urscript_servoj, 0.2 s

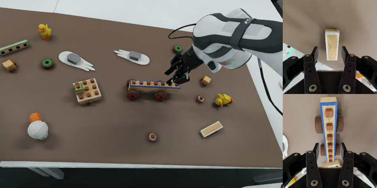R joints 4 -6 8 -135 35 128 80, 468 -210 123, -4 43 -90, -100 -2 4, 47. L joints 12 -12 12 -149 -10 110 -23, 280 509 51, -30 -39 -87, 82 -57 -2, 54. Camera 8 11 714, 52 -15 -84, -2 -99 16
servoj([0.0653, -0.1018, 0.1458, -2.3519, 0.6090, 2.2321, 1.3953]) # right
rq_move(118) # right
servoj([0.2134, -0.2122, 0.2141, -2.6029, -0.1690, 1.9259, -0.3940]) # left
rq_move(99) # left

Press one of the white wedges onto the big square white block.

servoj([0.2072, -0.1975, 0.2180, -2.6112, -0.2016, 1.9511, -0.3743]) # left
